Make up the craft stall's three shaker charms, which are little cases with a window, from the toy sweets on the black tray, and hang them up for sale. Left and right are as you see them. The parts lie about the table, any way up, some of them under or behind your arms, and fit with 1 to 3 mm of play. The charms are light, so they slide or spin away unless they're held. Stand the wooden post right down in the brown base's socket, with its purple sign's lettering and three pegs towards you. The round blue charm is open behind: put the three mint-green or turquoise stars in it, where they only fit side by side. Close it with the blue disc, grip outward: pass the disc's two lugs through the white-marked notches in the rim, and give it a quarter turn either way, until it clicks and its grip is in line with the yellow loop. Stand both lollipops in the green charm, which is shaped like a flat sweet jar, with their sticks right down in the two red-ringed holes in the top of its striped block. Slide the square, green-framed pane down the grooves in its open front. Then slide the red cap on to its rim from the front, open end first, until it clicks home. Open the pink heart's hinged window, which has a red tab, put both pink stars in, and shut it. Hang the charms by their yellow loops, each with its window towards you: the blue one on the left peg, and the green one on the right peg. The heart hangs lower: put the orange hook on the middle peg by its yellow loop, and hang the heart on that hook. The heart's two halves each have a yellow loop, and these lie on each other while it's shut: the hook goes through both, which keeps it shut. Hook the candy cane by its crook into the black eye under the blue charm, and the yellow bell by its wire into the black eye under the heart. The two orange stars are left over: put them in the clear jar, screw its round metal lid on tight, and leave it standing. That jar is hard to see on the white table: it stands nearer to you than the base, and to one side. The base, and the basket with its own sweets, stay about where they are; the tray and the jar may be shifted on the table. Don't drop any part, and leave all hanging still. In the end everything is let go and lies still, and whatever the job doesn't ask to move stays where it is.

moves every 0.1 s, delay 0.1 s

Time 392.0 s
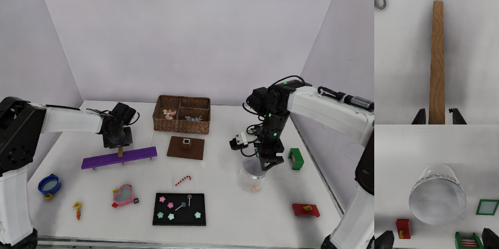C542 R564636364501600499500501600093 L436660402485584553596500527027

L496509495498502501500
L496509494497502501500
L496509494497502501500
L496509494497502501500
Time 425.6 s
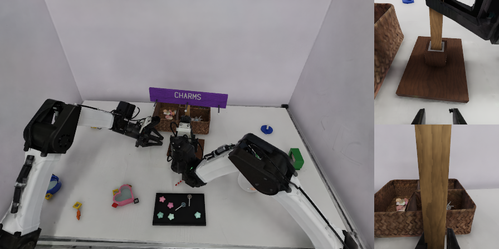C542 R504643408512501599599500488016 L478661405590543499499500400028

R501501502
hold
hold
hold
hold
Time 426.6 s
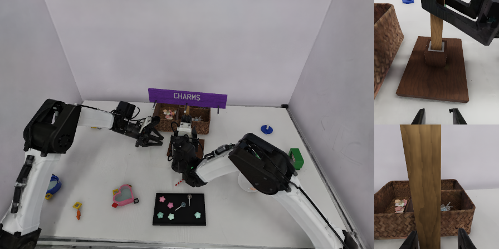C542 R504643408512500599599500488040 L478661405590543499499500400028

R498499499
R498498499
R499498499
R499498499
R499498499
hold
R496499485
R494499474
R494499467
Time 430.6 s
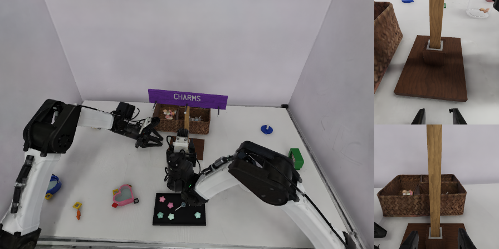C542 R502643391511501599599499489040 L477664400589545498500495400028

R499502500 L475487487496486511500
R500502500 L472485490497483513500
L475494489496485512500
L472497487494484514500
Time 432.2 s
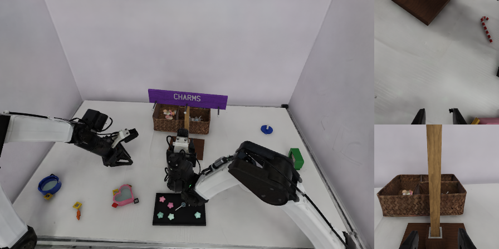C542 R502643391511501599599499489040 L450657373560578517549482415028

L465505473489483517500
L469508475489485515500
L466506472489484516500
L463506470488482517500
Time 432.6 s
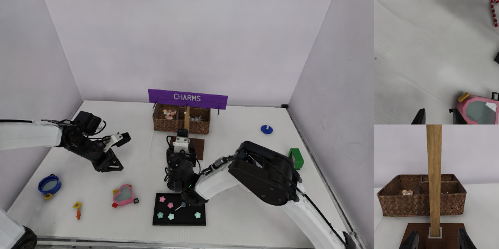C542 R502643391511501599599499489040 L444656367551584518559482421028

L467507473489485516500
L465505471489484517500
L463505469488483518500
L467507472489486516500
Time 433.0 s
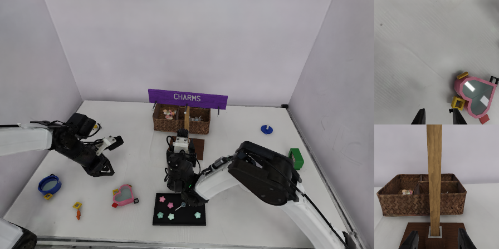C542 R502643391511501599599499489040 L436655360538591517571483432028

L464506468488485517500
L462506465488483518500
L466506469489486516500
L465505469489485517500
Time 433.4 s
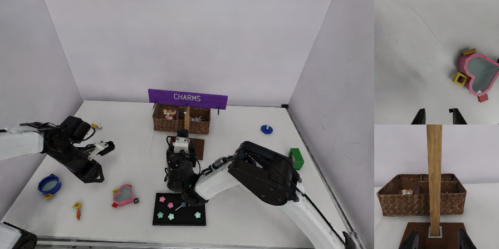C542 R502643391511501599599499489040 L428655351526596513581486443028

L466504471489485516500
L465505471489485517500
L470504476491488514500
L473504478492490513500
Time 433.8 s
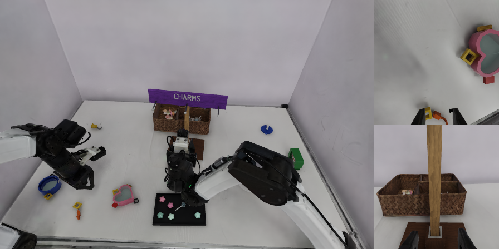C542 R502643391511501599599499489040 L422654345516598509587490452028

L475504480492491512500
L476504480492491512500
L477503482493492512500
L478503483494493511500
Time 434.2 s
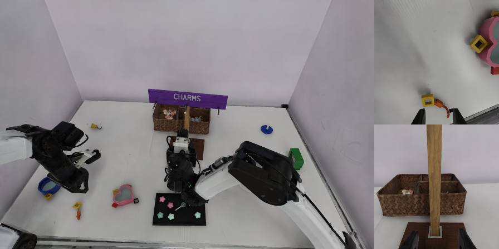C542 R502643391511501599599499489040 L420654342512599507590492457028

L479503484494493511500
L480503485494494510500
L480502485494493510500
L481502487495494509500
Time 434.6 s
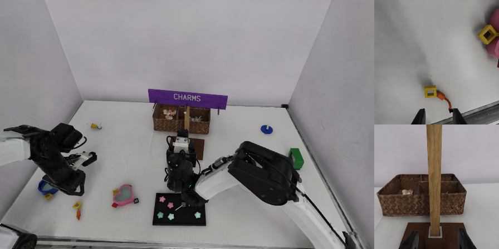C542 R502643391511501599599499489040 L417654340508600505592495460028

L483502489495495509500
L485503491496496508500
L487503492496497508500
L487503493496498507500
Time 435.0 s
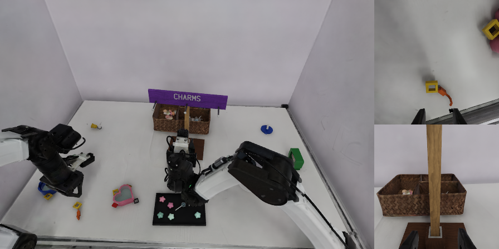C542 R502643390511501599599499489040 L416654339506600504593495463028

L488503493496498507500
L489503493497498506500
L492503495497499504500
L495502497498499503500
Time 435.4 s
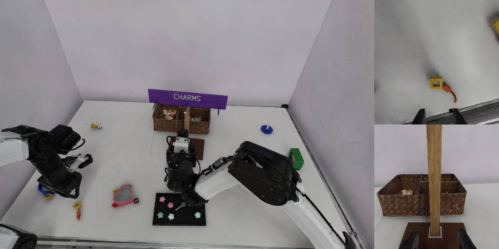C542 R502643390511501599599499489040 L414654337501600501593499464028

L498501499
hold
hold
L502500501
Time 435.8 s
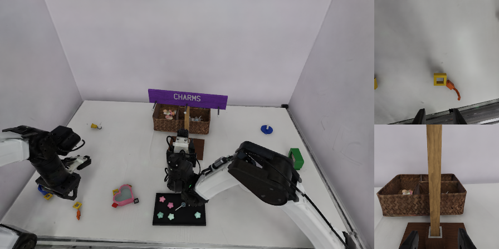C542 R502643390511501599599499489040 L413655337500600500594500465028

L502500501
L502500501
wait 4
L502510501501501499500
L503520500501502499500
L502520500
L503521502
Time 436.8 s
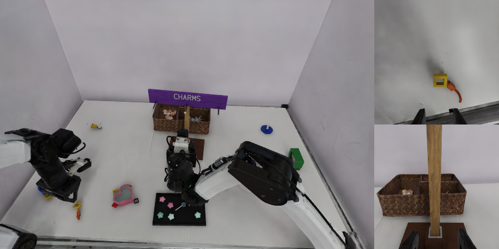C542 R502643390511501599599499489040 L412659335499600497594500465028

L505517506503503499500
L505516506503503499500
L504515505502502499500
L504513505503502499500
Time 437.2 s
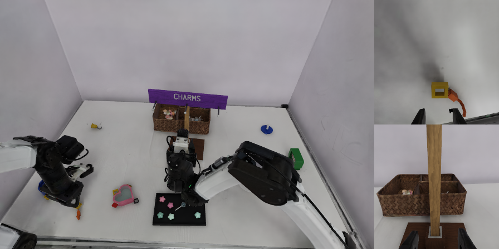C542 R502643390511501599599499489041 L412664335499600498593500464028

L503512505503502499500
L503508504502502499500
L503508504
L502508504
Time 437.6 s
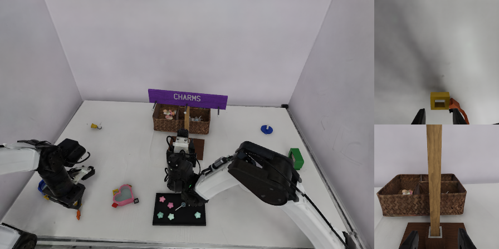C542 R502643390511501599599499489041 L413667335499600498593500464028

L502510502
L502509502
L502506502
L502503503
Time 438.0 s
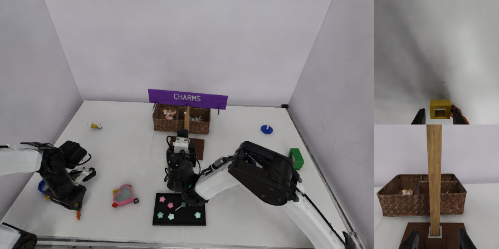C542 R502643390511501599599499489040 L413669335499600498593500464028

L502502502
L502502502
L502502501
hold
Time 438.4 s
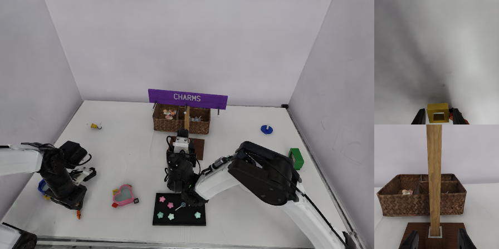C542 R502643390511501599599499489040 L413669336499600499593500464028

hold
hold
hold
L500500500500501500487
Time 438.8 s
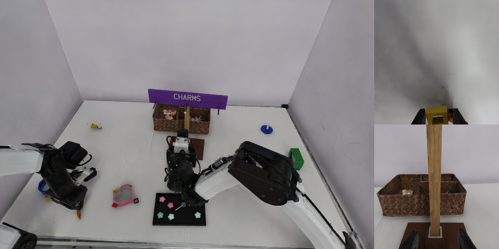C542 R502643390511501599599499489041 L413670336500600500593500464028

L500500499500500500487
L500500499500500500492
L500500499500500500495
L500500499500500500495
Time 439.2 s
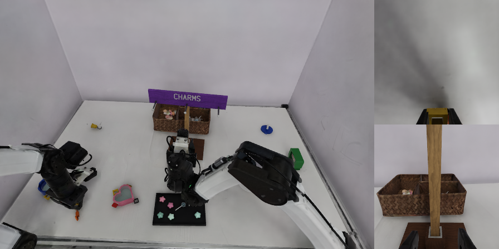C542 R502643390511501599599499489041 L413670336500600500593500463020

L500500499500500500495
L500489499500500500505
L499479499
L500470500
L501461503
L502467506
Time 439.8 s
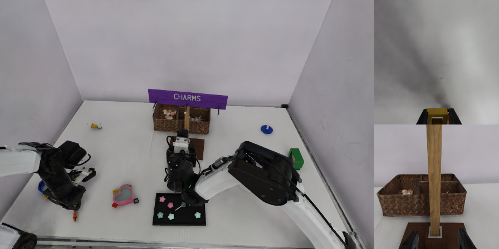C542 R502643390511501599599499489041 L413666335499600499593500463020

L501477504
L500487501
L500489502
L501489505
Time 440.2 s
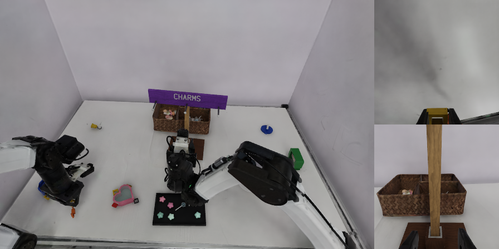C542 R502643390511501599599499489041 L413662335499600499593500463020

L502489506
L502490507
L501493506
L500496503
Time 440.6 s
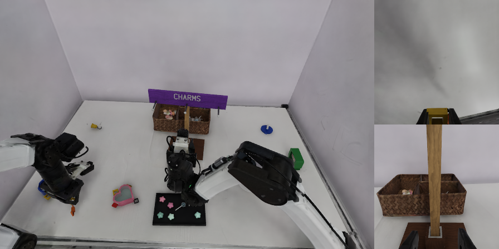C542 R502643390511501599599499489041 L413660336500600500593500463020

hold
hold
hold
hold
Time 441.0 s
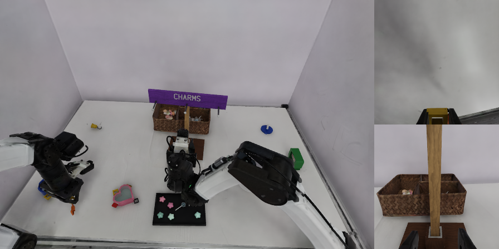C542 R502643390511501599599499489041 L413660336500600500593500463020

hold
R513493498 L510495506505501500500
R526486496500501500500 L519490510510502501500
R536478494 L526486514514503501500
R537459494503501505500 L529484518517501501500
R539446496505501509500 L528484521519499502500
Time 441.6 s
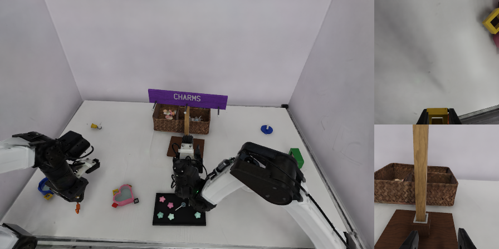C542 R510646387511504599599491489041 L420656337500600508589504455020

R538448496505501509500 L526484523519497502500
R539456495504501507500 L527484525520497502500
R539463494503500506500 L527482526521497501500
R539467493503500505500 L527483526521497501500
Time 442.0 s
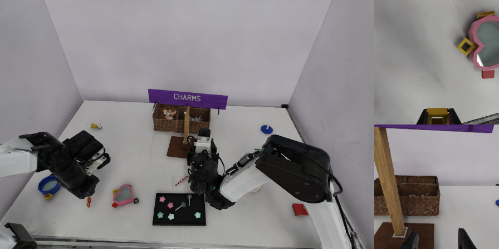C542 R521637385512503599599495488041 L428652341499598522587512453020

R540467493503500505500 L528483527521497501500
R540467493503500505500 L528483528521497501500
R539469493503500505500 L528484527520497501500
R541471492503500505500 L529484527521497501500
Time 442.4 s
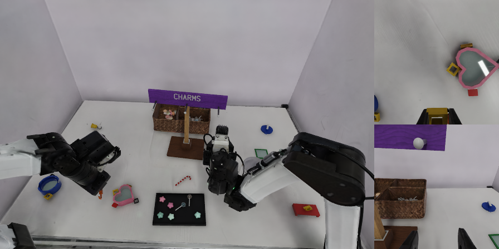C542 R534631382512503599599495488041 L436647346499593537585521452020

R542475492503500504500 L530483527522498501500
R541478491502499503500 L529483527521498501500
R541480491502499503500 L530481528522498500500
R541482491502499503500 L530479528523498500500
